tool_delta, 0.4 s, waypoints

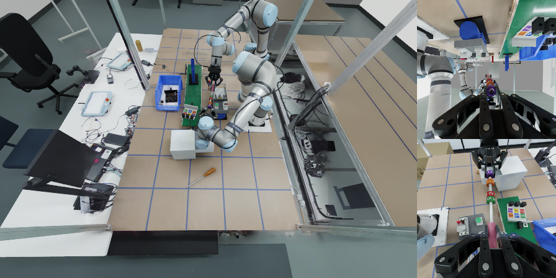R 66 767 858, -7 87 -49, -99 0 14, 20. L 41 762 671, 14 12 98, -99 0 14, 24. Camera 1032, 4 87 49, 100 -5 0

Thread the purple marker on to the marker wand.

R500500500500500500480 L500500513500500500476
